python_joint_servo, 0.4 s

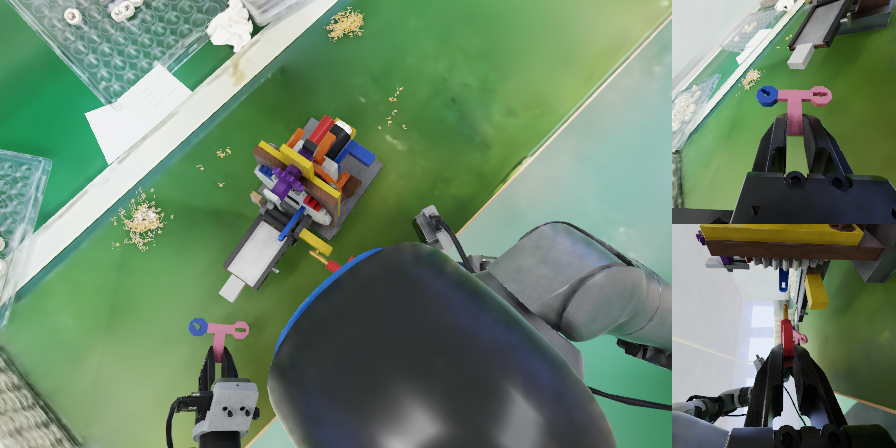R joints 34 -25 22 -12 85 17 42, 113 -53 104, 74 67 -3, -2 -2 -100, 8. L joints -9 84 -75 -13 -12 -27 39, 170 153 63, 74 -50 -44, -67 -60 -44, 13. Camera 91 14 765, 14 -13 -98, -69 -72 0
right.servo_j([0.586, -0.443, 0.378, -0.210, 1.479, 0.288, 0.732])
right.gripper.move(0.008)
left.servo_j([-0.152, 1.460, -1.309, -0.233, -0.212, -0.474, 0.689])
left.gripper.move(0.013)

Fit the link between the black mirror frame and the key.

right.gripper.move(0.000)
left.servo_j([-0.085, 1.421, -1.337, -0.383, 0.243, -0.229, 0.881])
left.gripper.move(0.000)
